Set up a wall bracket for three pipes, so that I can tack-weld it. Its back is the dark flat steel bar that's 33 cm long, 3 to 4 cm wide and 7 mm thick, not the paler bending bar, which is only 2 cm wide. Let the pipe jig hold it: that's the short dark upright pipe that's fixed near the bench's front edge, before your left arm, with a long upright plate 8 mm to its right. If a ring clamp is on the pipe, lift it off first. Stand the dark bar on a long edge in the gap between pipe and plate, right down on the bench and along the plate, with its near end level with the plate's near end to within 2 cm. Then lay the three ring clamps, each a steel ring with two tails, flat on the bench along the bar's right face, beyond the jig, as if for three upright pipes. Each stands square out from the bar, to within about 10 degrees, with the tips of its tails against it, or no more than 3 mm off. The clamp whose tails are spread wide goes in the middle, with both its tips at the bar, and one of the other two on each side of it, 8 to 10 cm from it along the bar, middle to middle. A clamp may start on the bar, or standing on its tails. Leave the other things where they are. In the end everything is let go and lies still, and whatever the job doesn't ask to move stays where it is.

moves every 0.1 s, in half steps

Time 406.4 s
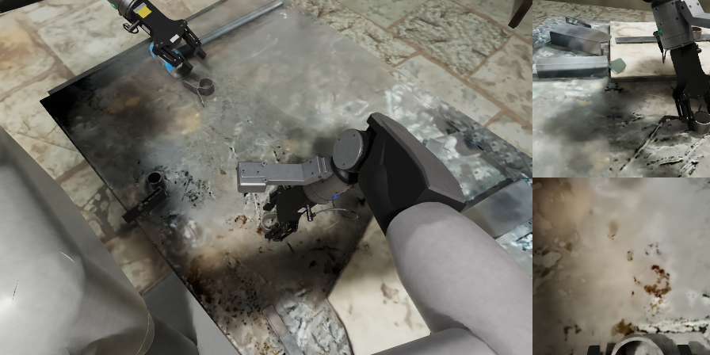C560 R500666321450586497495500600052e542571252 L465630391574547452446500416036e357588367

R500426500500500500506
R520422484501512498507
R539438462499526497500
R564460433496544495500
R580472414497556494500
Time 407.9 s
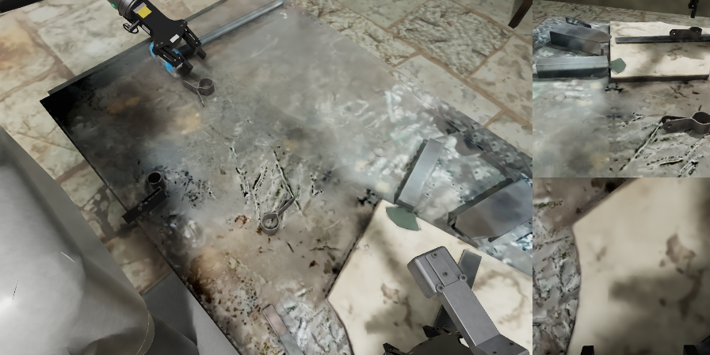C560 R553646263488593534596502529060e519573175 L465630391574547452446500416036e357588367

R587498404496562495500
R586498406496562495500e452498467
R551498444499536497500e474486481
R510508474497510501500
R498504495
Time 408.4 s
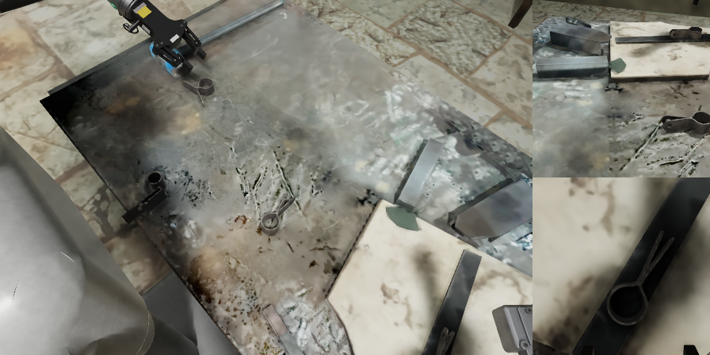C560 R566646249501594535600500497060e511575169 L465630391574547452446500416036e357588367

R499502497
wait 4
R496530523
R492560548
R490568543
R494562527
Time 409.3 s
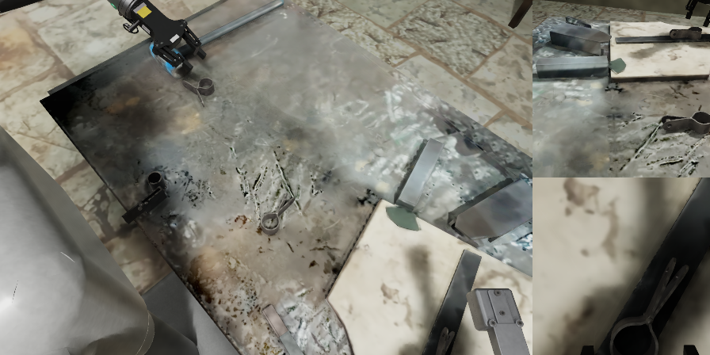C560 R565656256502594535600499497060e515573172 L465630391574547452446500416036e357588367

R497556510
R497552501
R499530497497500501460
R499510497497500501460
R503500499498500499460
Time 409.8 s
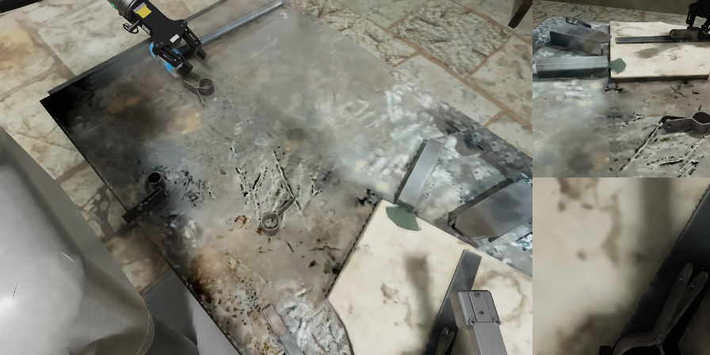C560 R565664257501594534600500497037e519572175 L465630391574547452446500416036e357588367

R503500499498500499464
R502500501500500500464
R500500500500500500464
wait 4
R496478503500498500490
R493454508500494500490
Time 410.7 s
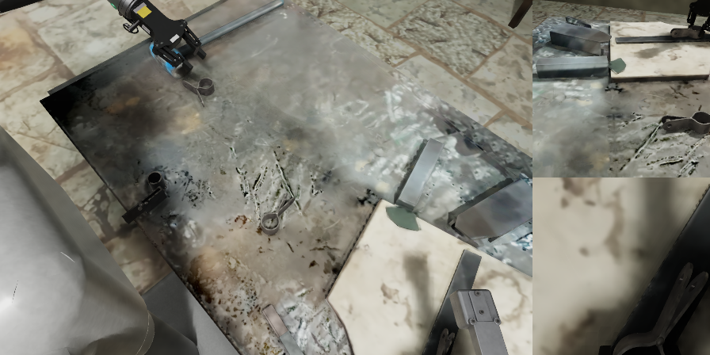C560 R565663256501594533600500498037e519572175 L465630391574547452446500416036e357588367

R471460541503478499490
R449482563503462499490
R431496576502452501490
R426504576499450502490
R441518557499462502490
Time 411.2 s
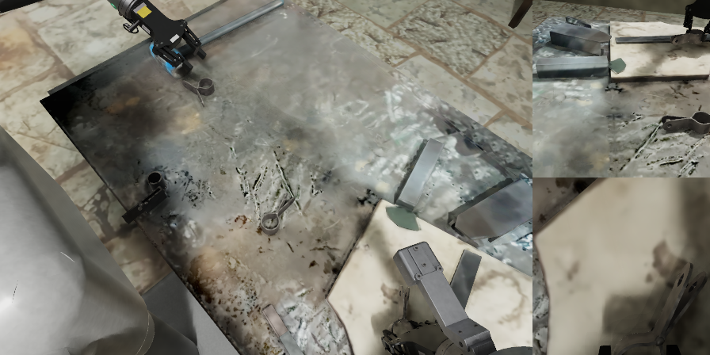C560 R551659272490594533595499532037e526570181 L465630391574547452446500416036e357588367

R460530540500474500490
R480536516499488502490
R491536504
R500524500
R498508499
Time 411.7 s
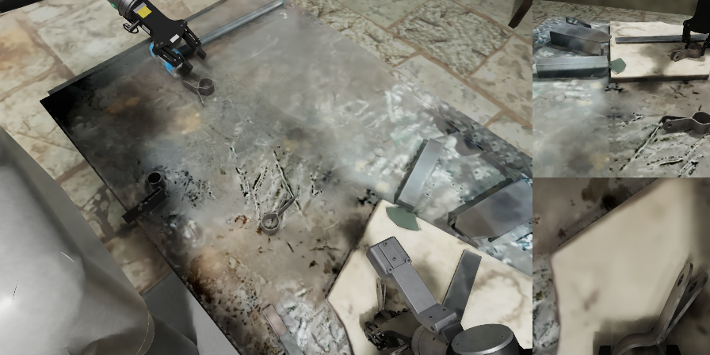C560 R548666276487594531592500540037e530569187 L465630391574547452446500416036e357588367

hold
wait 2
R500500500500500500514
R500500500500500500514
R500500500500500500512
hold
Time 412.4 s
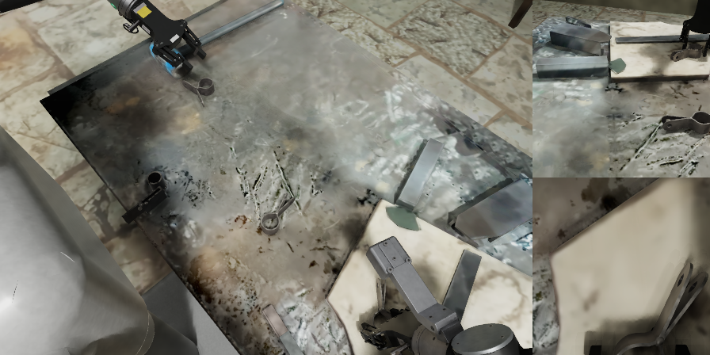C560 R548666276487594531592500540049e530569187 L465630391574547452446500416036e357588367

hold
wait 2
R502464501500500500507
R502428501501502498507
R526430510508522498506
R546452512514538499500
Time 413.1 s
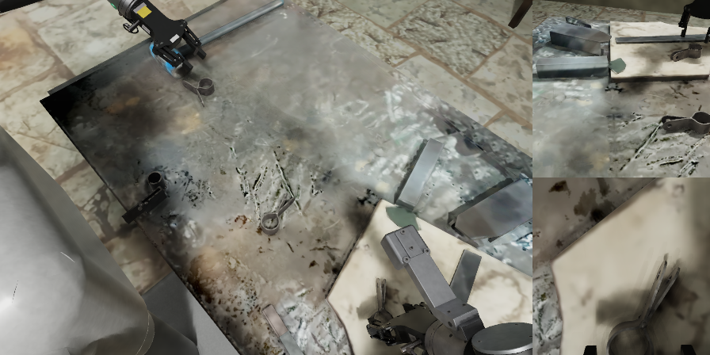C560 R550655276490593535595499530056e527570183 L465630391574547452446500416036e357588367

R569478508515554497500
R582494509518566496500
R582502504517570498500
R580506501516570500500
R580506501516568500500
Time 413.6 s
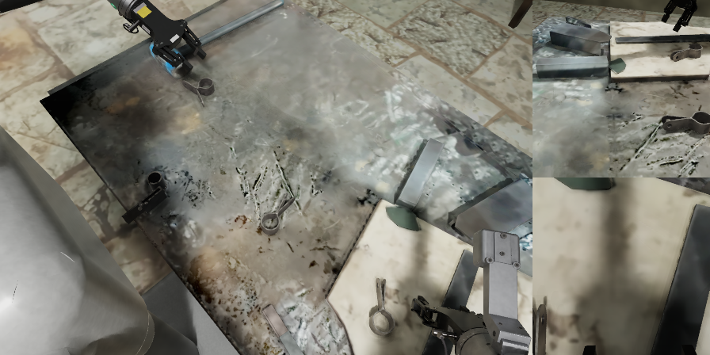C560 R571653279518586549595498469057e524571180 L465630391574547452446500416036e357588367

R579508502517566498500
R543506501510536499500
R506508497500508500500
hold
hold
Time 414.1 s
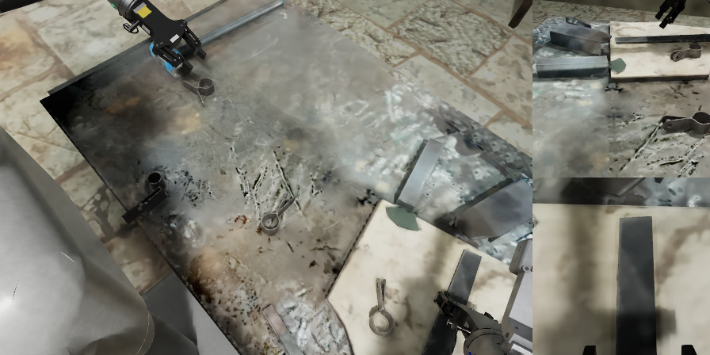C560 R579654279530583548585500448057e524571180 L465630391574547452446500416036e357588367

hold
hold
R486510476
R473518453
R471528445498500504500
R475530454
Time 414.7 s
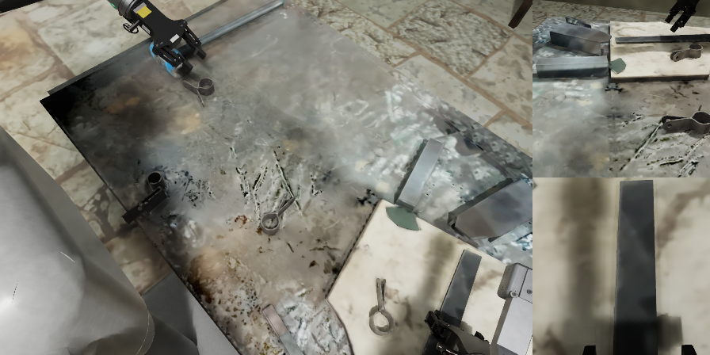C560 R575658272529583547586499449057e519572175 L465630391574547452446500416036e357588367

R487536474
R492542489
R498528495
R500510496
hold
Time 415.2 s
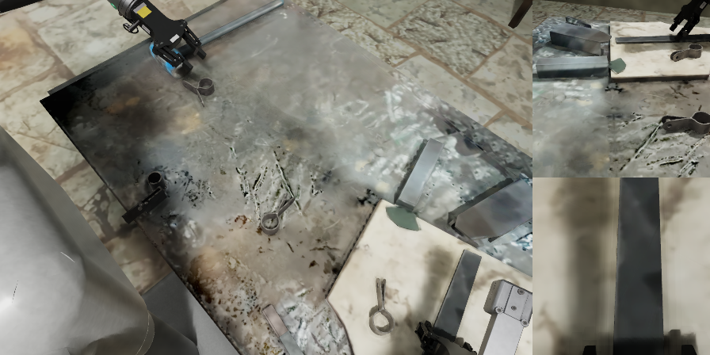C560 R573664269528583548586500449057e519572175 L465630391574547452446500416036e357588367

hold
R503506499
R504510497
R501514498
R501514498
R501514498
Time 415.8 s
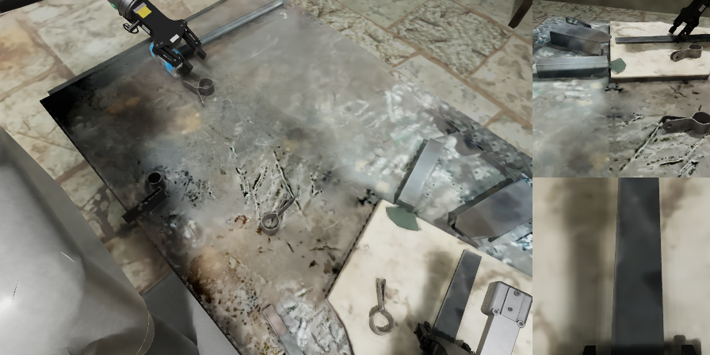C560 R573666269529583548586500449057e520572176 L465630391574547452446500416036e357588367

R501514498
R501514498500502500500
R501514498
R500516496
R500500500500500500500
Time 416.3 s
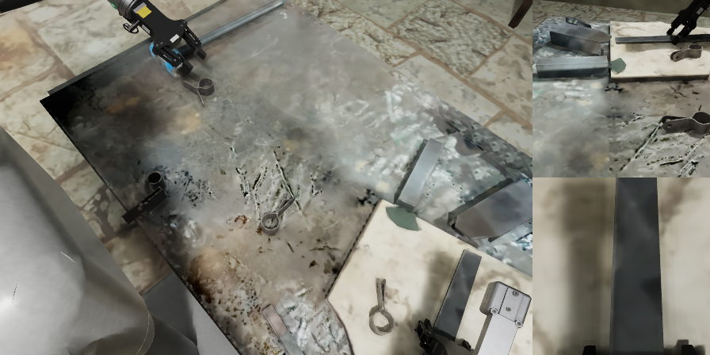C560 R574667271530582549585500448057e521572177 L465630391574547452446500416036e357588367

R500500500
hold
hold
R501500498500500500460
R501500498500500500460
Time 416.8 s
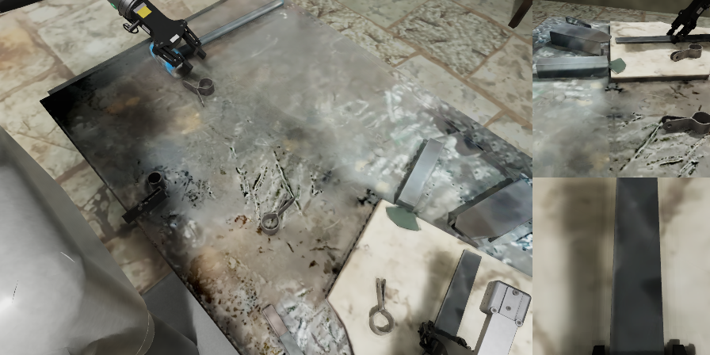C560 R574667271530582549586500448041e521572177 L465630391574547452446500416036e357588367

R499500497500500500460
R501500498500500500464
R501500498500500500463
R500500500500500500463
R500464500 L505500496508506498500
R500426500 L509500489518514496500
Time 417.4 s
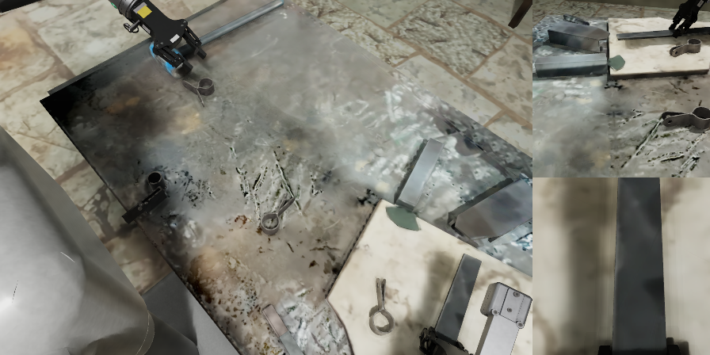C560 R573665268528584546585500448037e520572176 L465630391573549452444504418036e357588367

R502402517506500497490 L513500484519518495500
R502398529509498496490 L515498485519518495500
R477428546511496506490 L517500486519516495500e510492510
R460450569512496511490 L515498485519516495500e508486511
R441470582510492515490 L509500487520518497500
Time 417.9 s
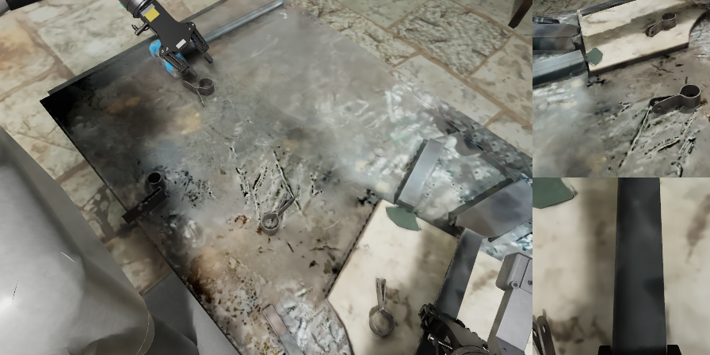C560 R566650277521584551585509449037e518572174 L468631388568555451432520429036e360589369

R437476589510490515490 L512498486521518495500
R433482589512490516490 L517498486522516494500
R430484589512492516490 L515500485521516495500e509490509
R429486587511492517490 L515500485519518495500e510488510
R428488586511490517490 L511500488521518495500
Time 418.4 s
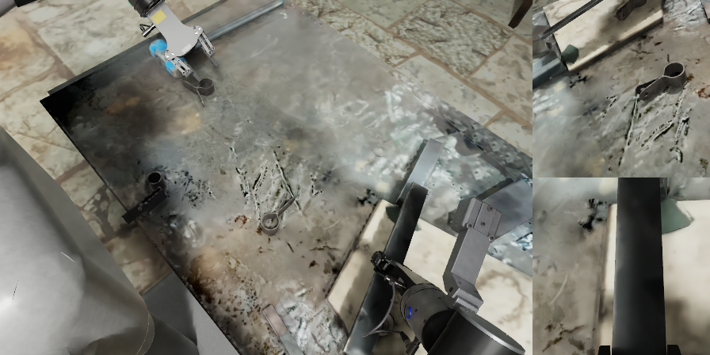C560 R550648295505582558585526455037e527570183 L471631385563561452424534444036e362588371

R430488585511490517490 L514498487521516495500
R430488585508492518490e539510553 L516498484521516495500
R430488585508492518490e537516557 L516500484519518495500
R423492586512492520490 L515500485519518495500
R424492584512492520490 L513500484519518495500e509486509
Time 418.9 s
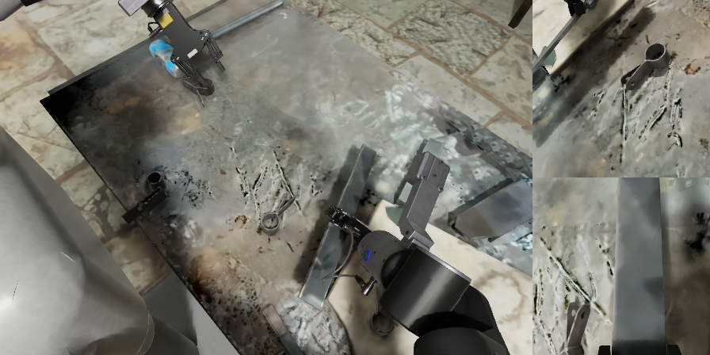C560 R531647317486576564581546463037e537571198 L474631382558568456419547465036e365589372

R428486586512492520490 L514498483521518495500e506480510
R428486586512492520490 L511500488522516498500
R425484586513492518490 L514498487521516495500
R425484586512492520490e518534571 L515500485519518495500
R423484586512490520490e513542571 L514500483519518495500
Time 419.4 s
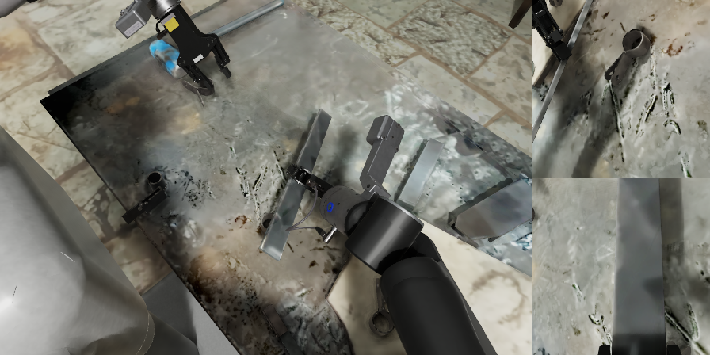C560 R513646337470567568573562472037e543576216 L477632380554574461417554488036e367587374

R423486586512492520490 L513500484521518495500e508488507
R420484586513492523490 L514500483521518495500e509486509
R420482586513492523490 L511500488520516497500
R425482586512494520490e491554575 L512498486518516496500
R423480586512492520490e483562573 L514498483519518495500
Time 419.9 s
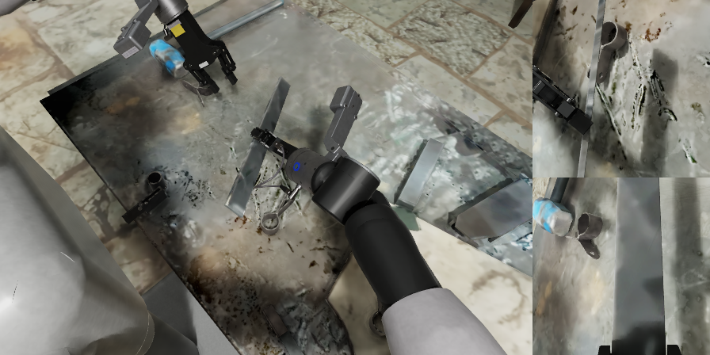C560 R495644357455555570563576481037e543585233 L480632377552579468419557510036e369586375

R421482585512492525490 L514500483521518495500
R448484553509496516490 L511500488511512497500
R479484522506500506490 L507498492e503490504
R497484510 Le499488502
R498484508
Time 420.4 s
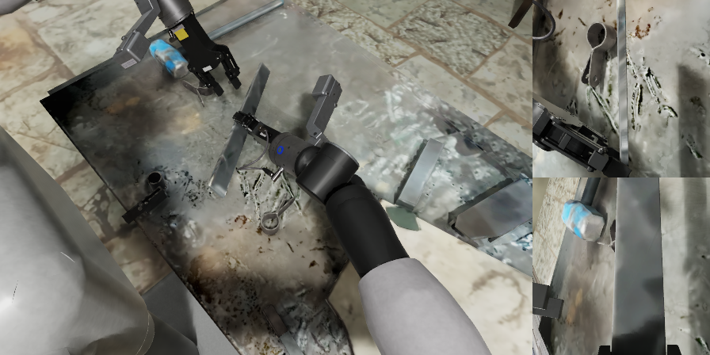C560 R488644364449549571557581485037e541592242 L481632375551581470421558520036e370585376

R496484507
R496482507
R495486504
R496490503
R498494504
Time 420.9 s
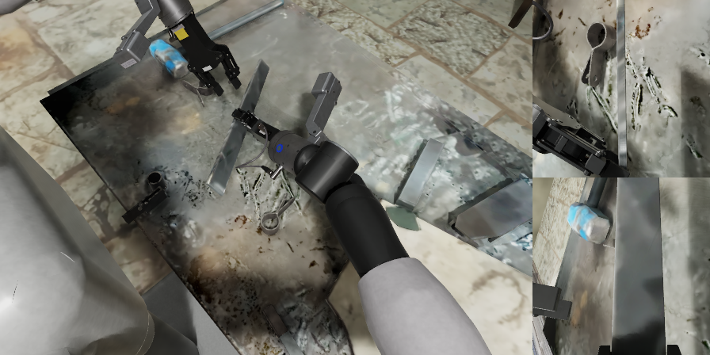C560 R487643365449548571556582486037e541592242 L481632375551580469421558520036e370585376

R499496502
hold
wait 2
L513518493
L527538485503502499500
L529546477
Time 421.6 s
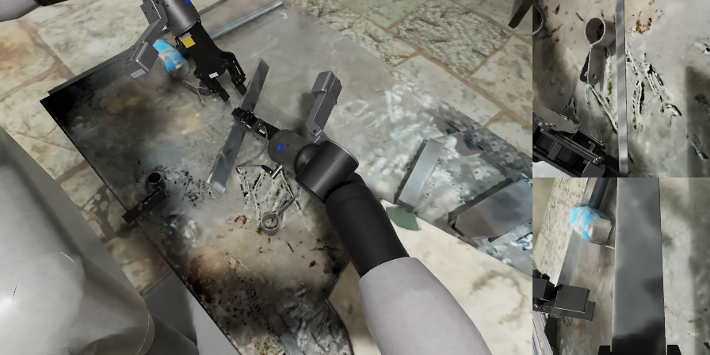C560 R487642365449547572556582486037e541591242 L485636374551581471421558521036e372587376

L526542478
L522538485
L519534486
L510520490500500500464
L503508495500500500464
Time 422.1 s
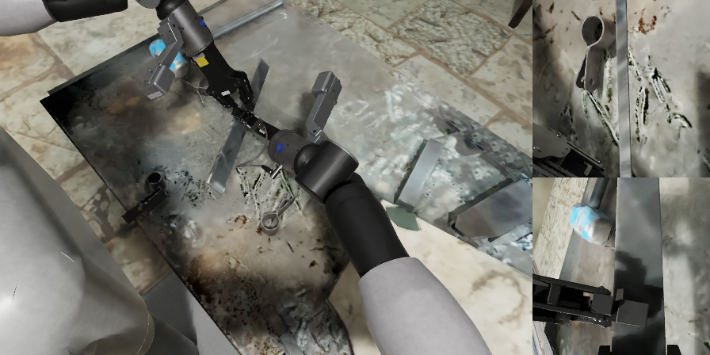C560 R487642365449547572556582486037e541591242 L489643371551581470421558521023e376592376

L501502498500500500477
L500502500502500501494
L500502500502500501494
L500502500500500500494
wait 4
R500500500500500500517
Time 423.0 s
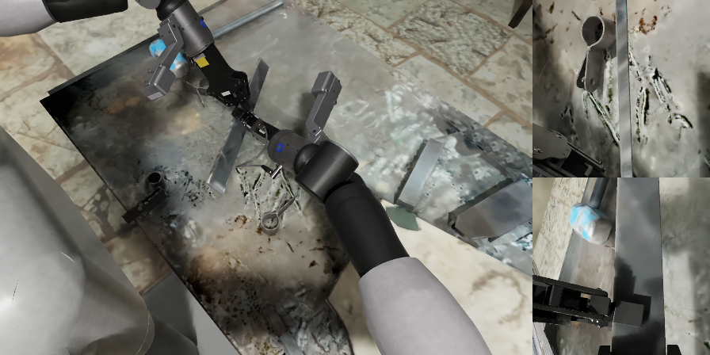C560 R487642365449547572556582486038e541591242 L489643371551581470421558521007e376592376

R500500500500500500517
R500500500500500500515
R502508496 L504494497
R500512496 L504492497
R502512496 L504492497
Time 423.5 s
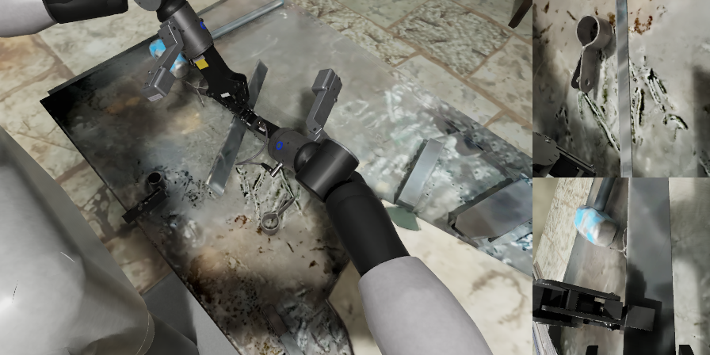C560 R487641366448547572556582487053e541591241 L489645371551581470421557521007e376592376

R501508498 L503494499
R525486491 L502496501
R549466486
R573438483 L479502488509512512494
R577428481501500498500 L455506478519522524494
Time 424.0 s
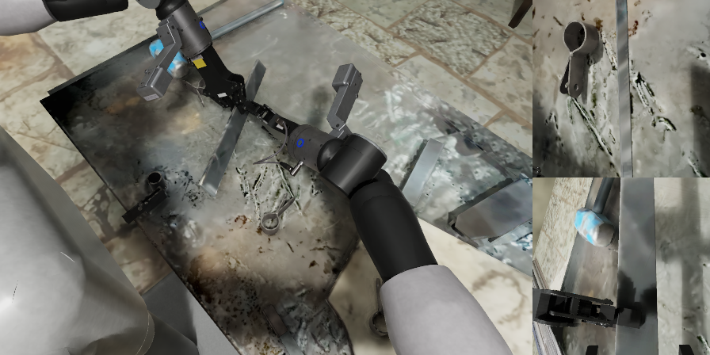C560 R496634362448548570556582486053e543587236 L485645370544585472419551528007e377591377

R576452453496492486500e506482451 L449508468520526525494
R574482429493488476500e504488443 L450508466520528525494
R567512407489484474500 L448510467522528526494e516470513
R562526395488480468500 L449510468522528526494e516440520
R564528392488480468505 L444510474524526527494
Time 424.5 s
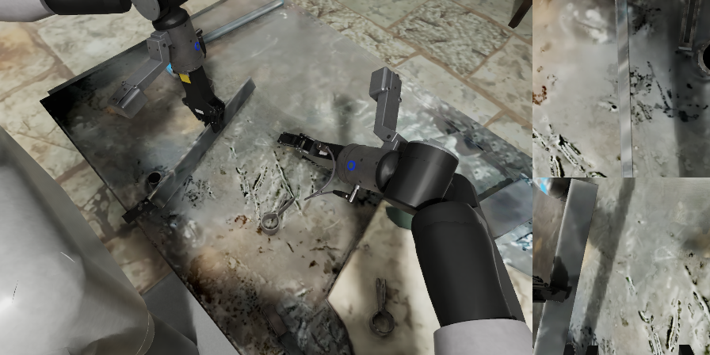C560 R511634343450564559573567489053e544582224 L473647361520596480420528553007e380585380

R561526390488480468505 L443508480524526527494
R563528391486480467505 L443508480524526527494
R558528390486480467500 L444508481526526528494
R558528390488480468500 L466504491516516516494
R559528389487478470500 L489500503506506506494
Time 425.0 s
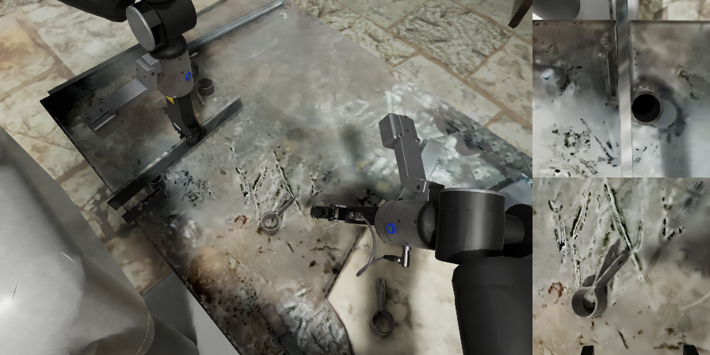C560 R528644311465585539593538501059e541575207 L461649355497600495430501571007e389565383

R559528389485478469500 L498500508e508468498
R556526389486480467500 L497502505e510462499
R556526389488480468500 L496500511
R556528389488480468500 L495502509
R555528389487480470500 L498504504
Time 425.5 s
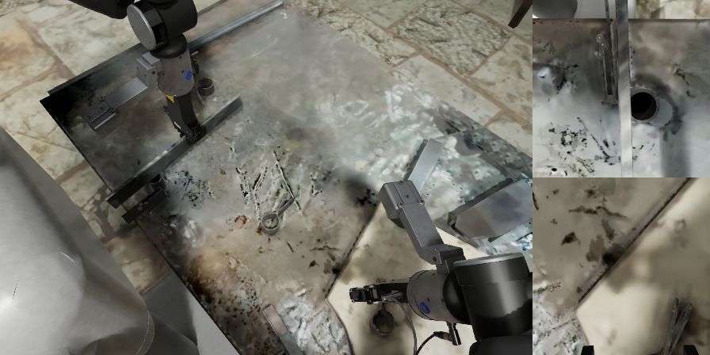C560 R544652282487597522598509518059e534571193 L461649356496600496430500572007e390561383

R552528389487478470500 Le512458495
R530516434494488483500 Le512458495
R502504480 L499496506
hold
hold
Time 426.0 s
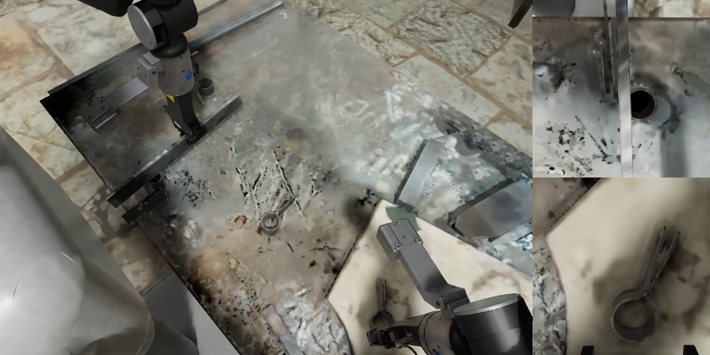C560 R549655271496598517597500526059e530570186 L461649356496600496430500571007e391558383

hold
hold
hold
hold
hold
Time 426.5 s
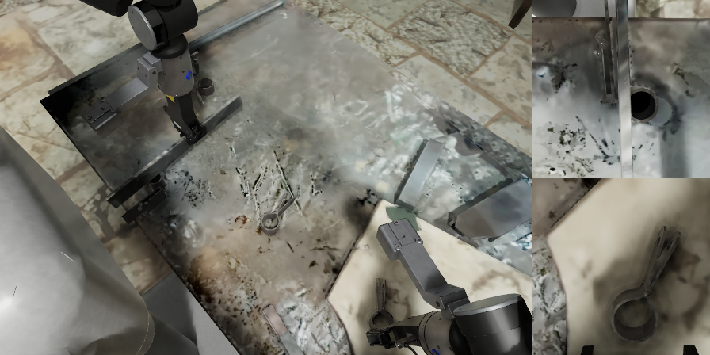C560 R549655271496598517597500526059e530570186 L461649356496600496430500571007e391557382

hold
L501514498
L502526496501498498494
L497534496
L496532495e519488499
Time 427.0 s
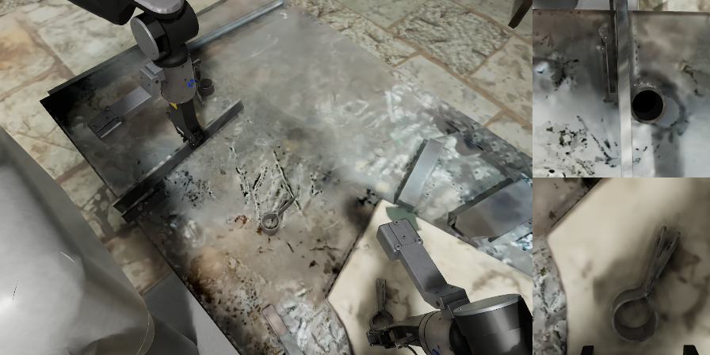C560 R549655271496598517597500526059e530570186 L461654355497600496429501571007e393558383

L496532498498502504494e523484499
L500528504
L501530503498498504494
L496532500495498504494
L496530503493496505494
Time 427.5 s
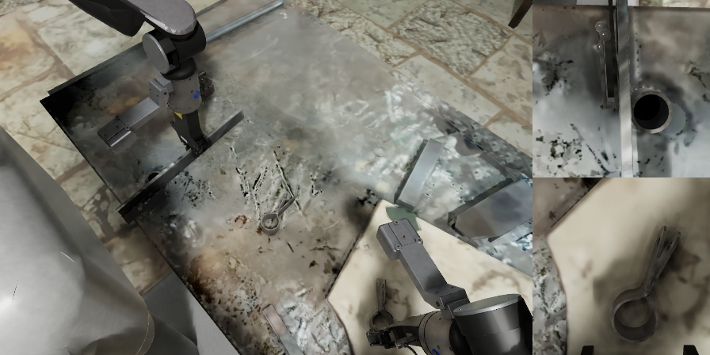C560 R549655271496598517597500526059e530570186 L461660356495600495429500570007e397557383

L495528502492494507494
L494528503491494509494
L494528503490494510494
L496518503494496506494
L498506499
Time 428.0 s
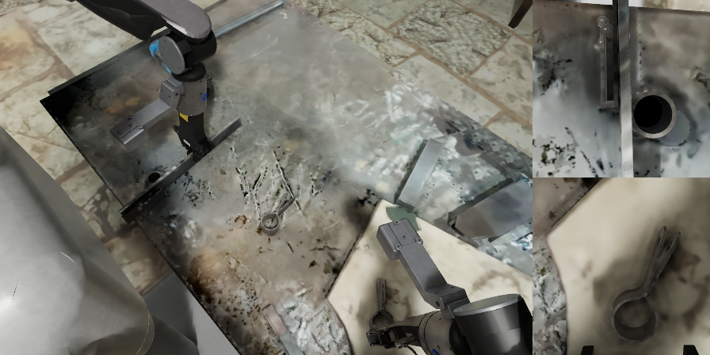C560 R549655271496598517597500526059e530570186 L460666357489599488426500567007e401560383

hold
hold
L498506499
L498508499
L497508501
L497510501
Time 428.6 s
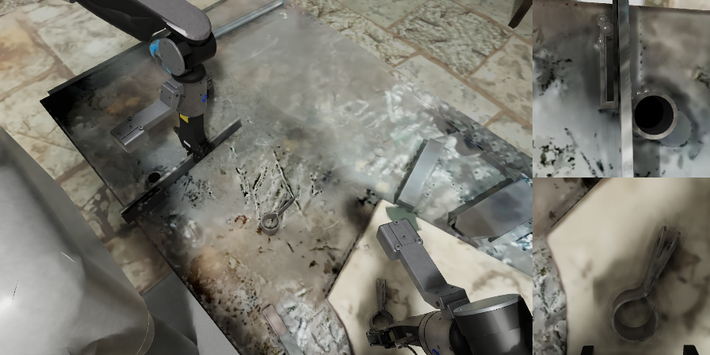C560 R549655271496598517597500526059e530570186 L460667357489599487426500567007e401561383

L497510501499500502494
L497510501
L497510501
L500500500
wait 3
L495500504500496500494
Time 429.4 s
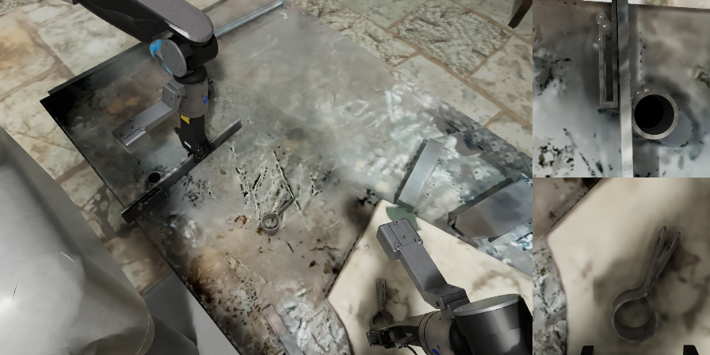C560 R549655271496598517597500526060e530570186 L460668357488598487426500567007e402561383

L492500507500490500494
L492502507500492500493
L492502507
L492502507
L492502507
L492502507
L492502507
L492502507
L492502507
R496526516500502500500 L492502507502500501515
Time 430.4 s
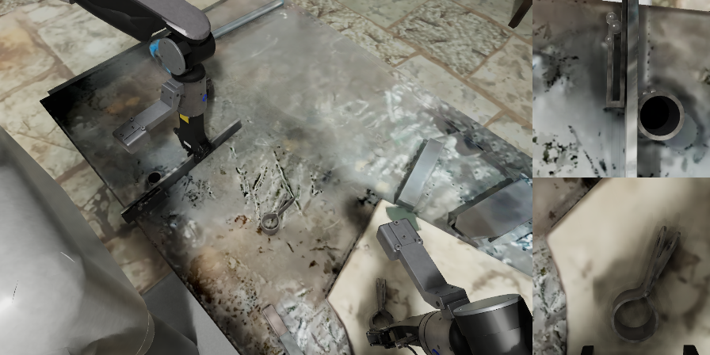C560 R549656272496598518597499525060e530570186 L460668357490598486423501564009e400561383

R489552533 L492502507502500501515
R488564518 L493474505502500501518
R492560502 L495444502502500501509
R497536496496502503460 L502416501500502500521
R497514496496500503460 L504404500501502498517
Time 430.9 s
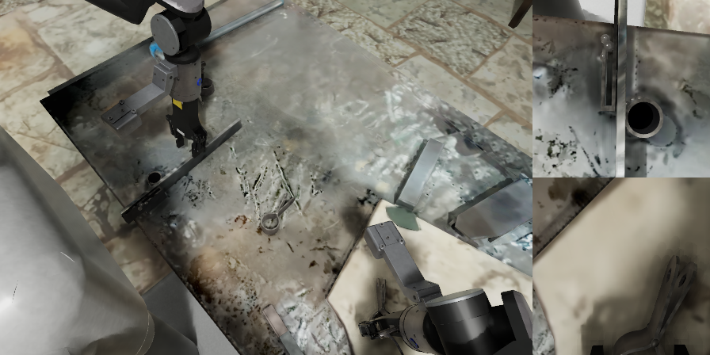C560 R548667275496598517597500524047e534572191 L458658357488598486423500563034e396557383

R501502498500500500460 L507440504502500496510
R499502497500500500464 L505480503
R498502499500500500464
R498502499500500500464
hold
R486470508499496502490 L511498554506506494507
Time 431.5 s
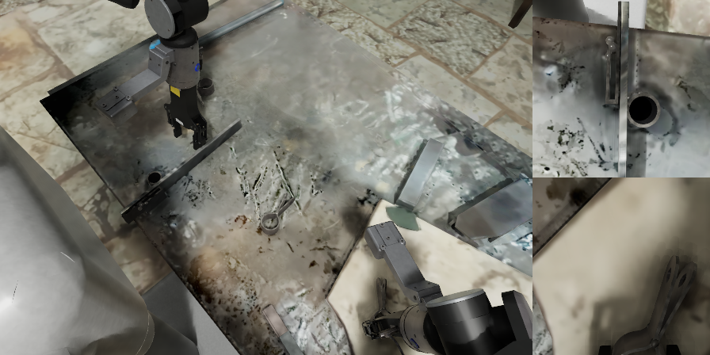C560 R547666275495599516597501525037e534572192 L460650360490599487424501564045e394554382

R475438516499492502490 L526494610511510488507
R442446550502478496490 L535494636515508485511
R413472571502468496490 L533498635515508485508
R388486580502460501490 L529508630515506485507
R392488580502460501490 L529516630513506484500
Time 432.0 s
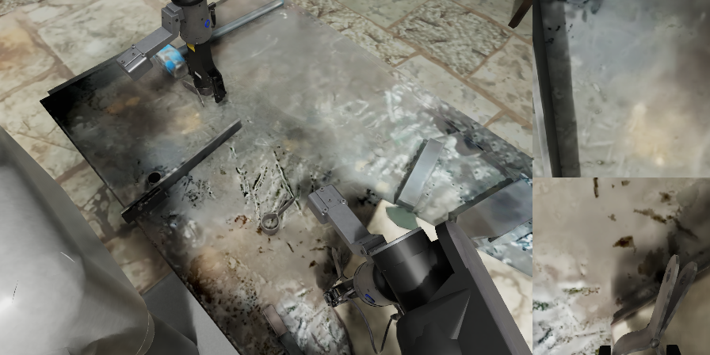C560 R529658289492599515589501546037e539571203 L468650393503600501431501572058e393557383

R391492577500462500490 L528526627512508486500
R390494576500462500490e529522605 L526534626514506487500
R387498577502460501490e521524615 L526540622514506487500
R384502578501462503490 L525542621512506486500
R390508576500462500490 L512528569506502494500
